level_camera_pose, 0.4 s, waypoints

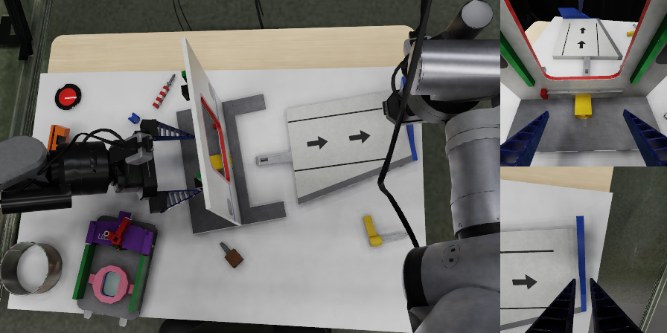R 189 809 257, -3 98 17, 99 1 11, 21. L -208 788 180, 85 51 14, 17 0 -99, 101. Camera 856, -13 97 21, 99 13 0
R547702314497598517599501511021 L448697295585551514517500401101

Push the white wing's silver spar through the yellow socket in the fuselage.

R547706315498598517599501511020
